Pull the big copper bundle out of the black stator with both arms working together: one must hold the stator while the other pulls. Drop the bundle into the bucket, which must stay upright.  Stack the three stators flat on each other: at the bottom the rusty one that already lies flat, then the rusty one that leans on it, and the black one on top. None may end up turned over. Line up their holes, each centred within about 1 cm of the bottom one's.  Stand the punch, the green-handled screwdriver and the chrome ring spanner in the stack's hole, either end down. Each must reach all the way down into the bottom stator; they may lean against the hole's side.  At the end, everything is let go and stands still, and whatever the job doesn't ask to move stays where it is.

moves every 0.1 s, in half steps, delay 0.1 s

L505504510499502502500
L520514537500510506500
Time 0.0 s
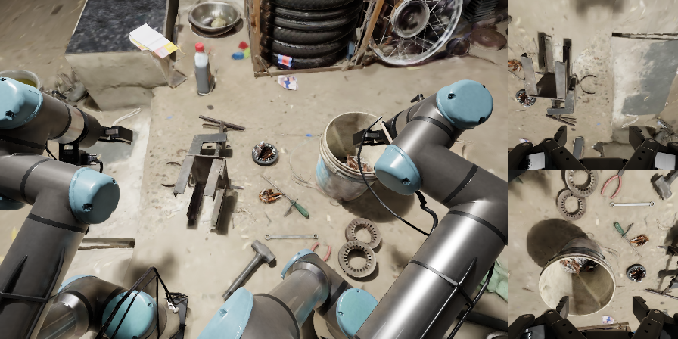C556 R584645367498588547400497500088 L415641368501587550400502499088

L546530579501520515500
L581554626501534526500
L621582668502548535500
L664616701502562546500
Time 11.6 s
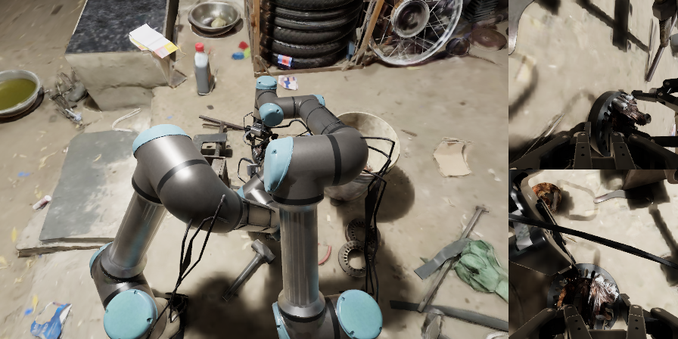C556 R512741438494599484407501538055 L519744425494574567494433574020

L499498502500500500484
L500500500500500500489
L500500500500500500489
R500498500500500500460 L500500500500500500489
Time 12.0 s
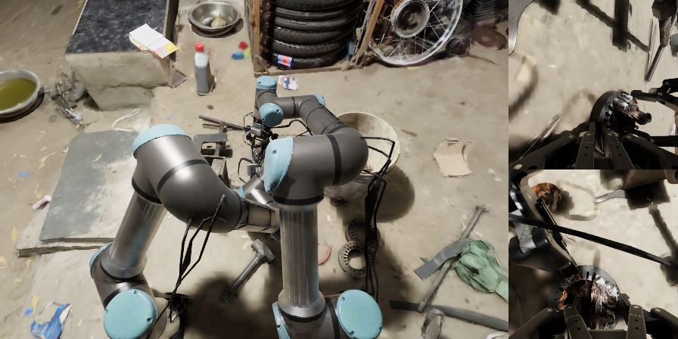C556 R512741438494599484407501538055 L519744425494574567494433574011

R500498500500500500460
R500498500500500500460
hold
R502498501500500500460
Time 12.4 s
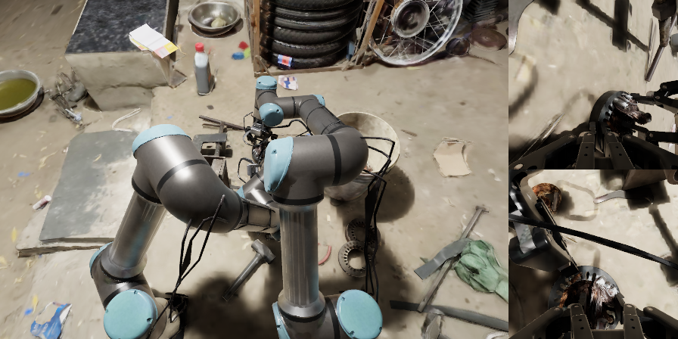C556 R512740438494599484407501538039 L519743425494574567494433574010

R504500500500500500464 L499498497
R504500500500500500464
R504500500500500500464
R504500500
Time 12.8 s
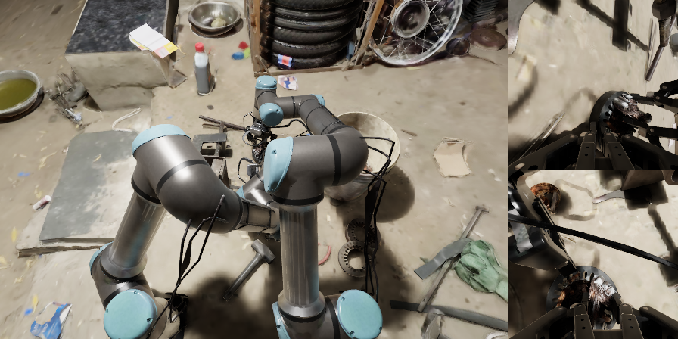C556 R512740438494599484407500538036 L519743424494574567494433574008

R504500500 L498500499500500500493
R504500500 L497500501500500500494
R504500500 L497500501500500500494
R504500500
R504500500
R504500500
R504488500
R504476500
R504464500
R504456500
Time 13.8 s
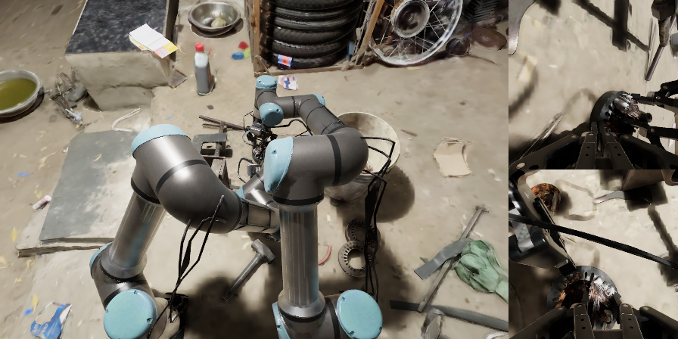C556 R512740438494599484407500538036 L519743424495574567494433574006

R504450500
R504450501
R504448501
R502454501
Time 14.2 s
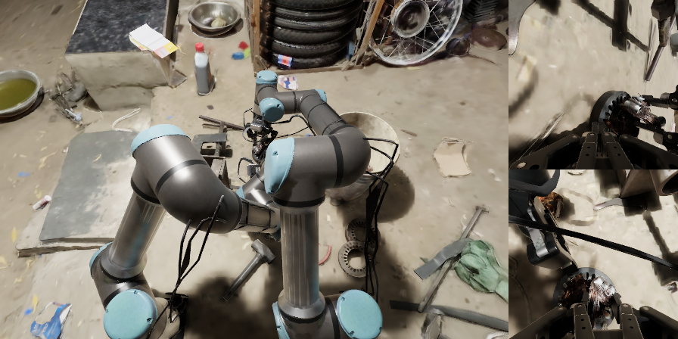C556 R512734438494599484407500538036 L519743424495574567494433574004

R502466501
R502478501
R501488503
R501492503
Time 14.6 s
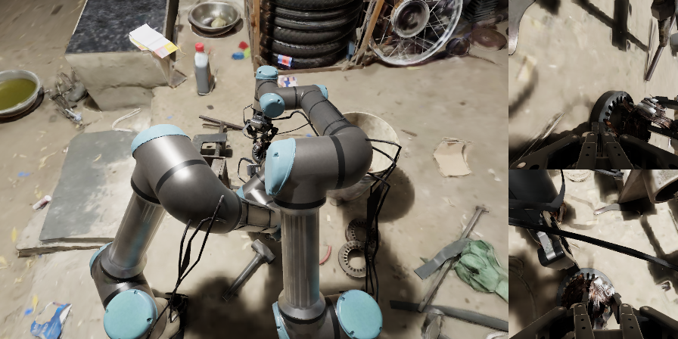C556 R512730438494599484407500538036 L519743424495574567494433574004

R501496503
hold
hold
hold
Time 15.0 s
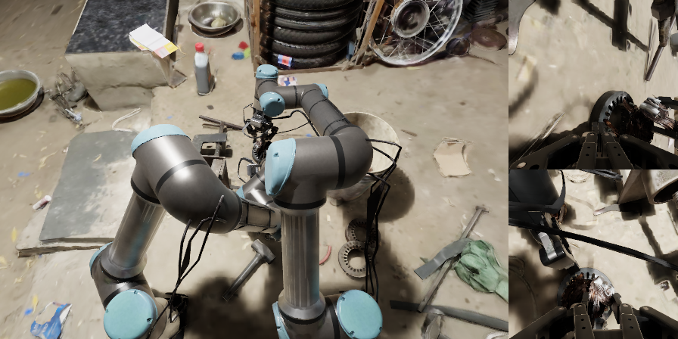C556 R512729438494599484407500538036 L519743424495574567494433574004

hold
R518478504500504500490
R559418509500516500490
R616332509500534500490
R675240494500550500490
R653272490500544500490
R616326487500534500490
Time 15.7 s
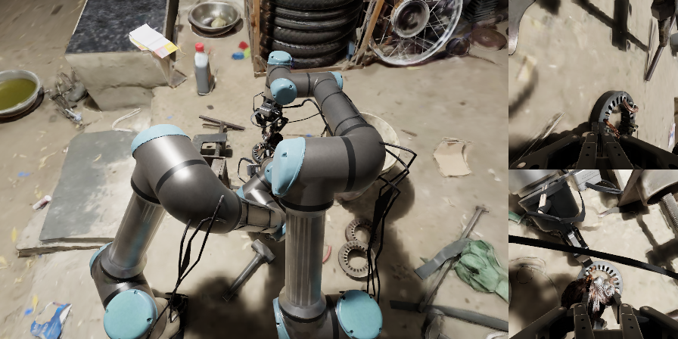C556 R523712439492599485412501548036 L519743424495574567494433574004

R635292463500542500490
R662244430500552500490
R641280437500544500490
R606332445500534500490
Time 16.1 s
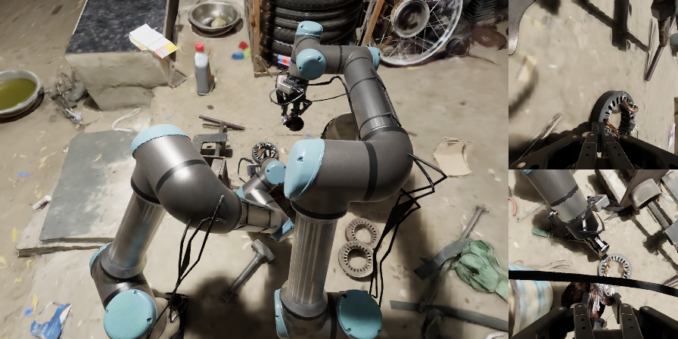C556 R538690437490599486420501561036 L519743424495574567494433574004

R607322424500536500490
R604318408500538500490
R595330409500536500490
R569372428500528500490
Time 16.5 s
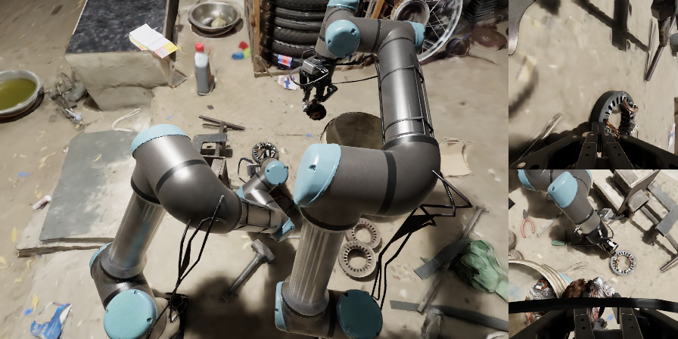C556 R555663427488599489433501575036 L519743424495574567494433574004

R543420452500518500490
R522458474500510500490
R509480486
R505490493
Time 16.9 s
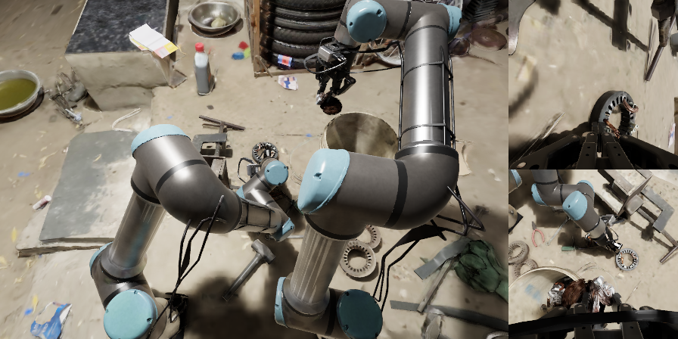C556 R561651420487599490441501580036 L519743424495574567494433574004

R501496498
hold
hold
R497504501
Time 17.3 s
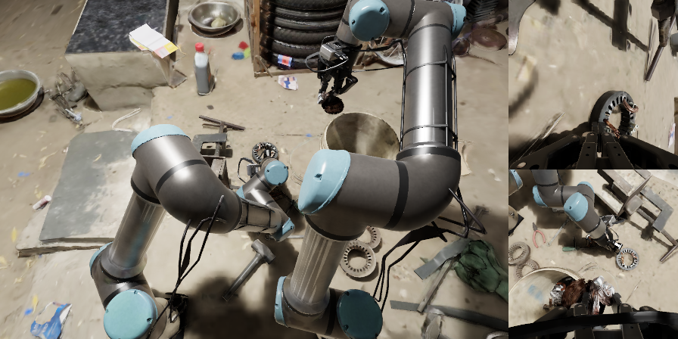C556 R562650419487599490441501581036 L519743424495574567494433574004

R497504501
R497504501
R497504501
R497504501
R497504501
R497504501
R514518503499506502490
R557556502499522502490
R612608497499544502490
R665656480500566500490
R694690461500580500490
